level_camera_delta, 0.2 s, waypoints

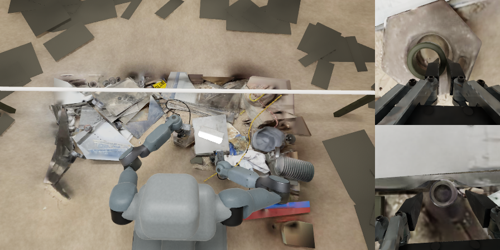R 212 1537 260, -4 91 42, 100 1 9, 63. L -41 1465 403, 15 99 -3, -19 0 -98, 10. Camera 1572, 0 95 32, 100 1 0

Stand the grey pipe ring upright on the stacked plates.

R499501503500500500499 L497507509500499501490
